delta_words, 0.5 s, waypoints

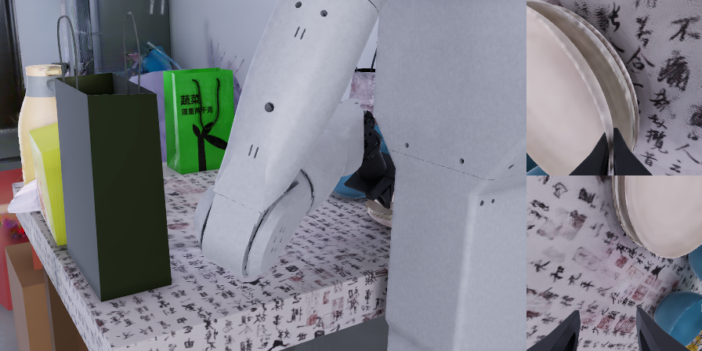R 501 328 1233, -44 88 17, -82 -47 32, 43. L 251 399 1142, 42 85 33, -68 53 -50, 3. Camera 461, 0 29 96, 100 0 0

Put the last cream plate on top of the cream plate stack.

R right 0 tipaway 0 open 2 L right 1 away 3 tipright 1 close 3
